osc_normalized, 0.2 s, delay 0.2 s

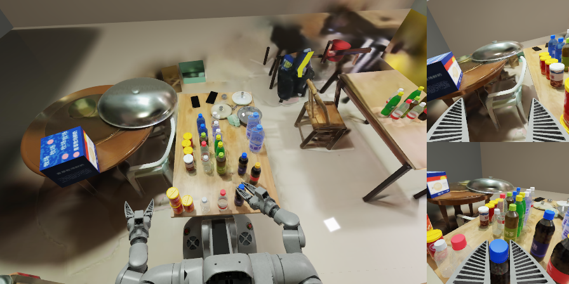R 442 -134 240, 77 51 -39, 55 -83 1, 35. L 382 406 270, 90 23 -36, 13 -95 -27, 118. Camera -74 28 1301, 62 -3 -78, -7 -100 -3

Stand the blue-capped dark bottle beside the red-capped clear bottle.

[-0.001, -0.001, -0.007, 0.003, 0.005, 0.003, 0.00, 0.000, 0.000, 0.000, 0.000, 0.000, 0.000, -0.97]
